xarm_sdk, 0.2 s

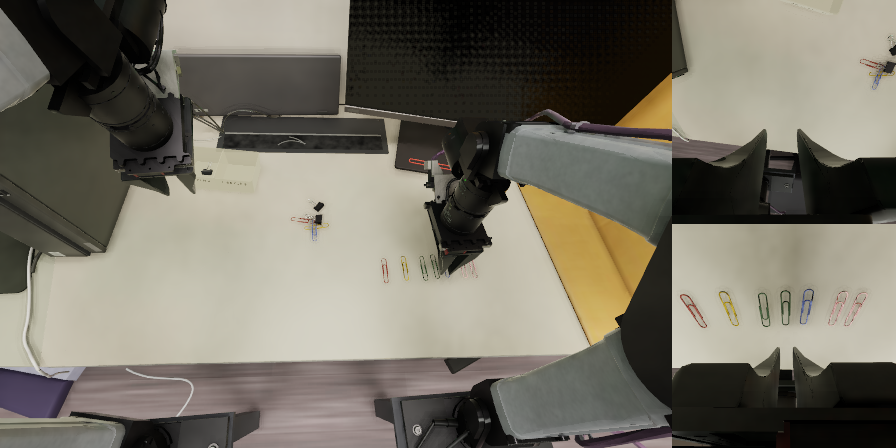R 238 -237 48, -7 -1 -100, 0 -100 1, 13. L 323 177 195, 32 7 -94, 10 -99 -4, 31. Camera 57 -5 544, 48 -8 -87, -7 -100 5
right.set_servo_cartesian([238.2, -236.8, 48.0, 179.7, 3.9, 0.2])
right.set_gripper_position(128)
left.set_servo_cartesian([323.4, 177.5, 195.4, -177.8, -19.2, 4.9])
left.set_gripper_position(303)

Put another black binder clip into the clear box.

right.set_servo_cartesian([246.8, -238.7, 87.5, 179.6, 0.5, 0.3])
right.set_gripper_position(136)
left.set_servo_cartesian([330.5, 158.7, 188.8, -177.4, -18.2, -5.1])
left.set_gripper_position(304)
